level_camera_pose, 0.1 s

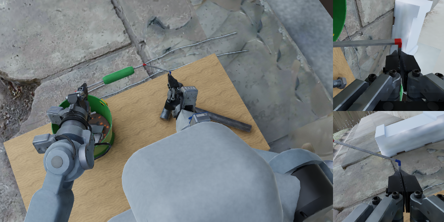R 9 1108 546, -29 23 93, 93 28 23, 2. L -229 1055 490, -1 50 86, -23 -84 49, 3. Camera 1481, 0 93 37, 100 0 0
R502777386471523593593528523002 L443764373499550586477416549003

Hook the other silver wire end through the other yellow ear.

R501777386477526594590541511000 L443765372499549587473416548000
